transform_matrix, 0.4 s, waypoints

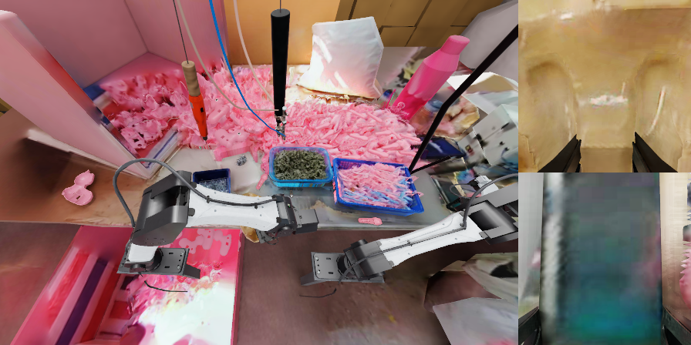R 220 -794 14, 43 3 -90, 3 -100 -1, 79. L 111 -64 29, 24 12 -96, 38 -92 -2, 31. Camera -85 -48 663, 56 3 -82, 3 -100 -2
right matrix: 0.904 0.034 0.426 0.220 0.026 -0.999 0.025 -0.794 0.427 -0.012 -0.904 0.014; gripper: 0.079
left matrix: 0.892 0.382 0.241 0.111 0.364 -0.924 0.117 -0.064 0.268 -0.017 -0.963 0.029; gripper: 0.031

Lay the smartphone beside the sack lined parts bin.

right matrix: 0.910 0.033 0.413 0.209 0.023 -0.999 0.030 -0.788 0.414 -0.018 -0.910 0.041; gripper: 0.039
left matrix: 0.897 0.374 0.234 0.109 0.358 -0.927 0.108 -0.078 0.258 -0.013 -0.966 0.058; gripper: 0.000
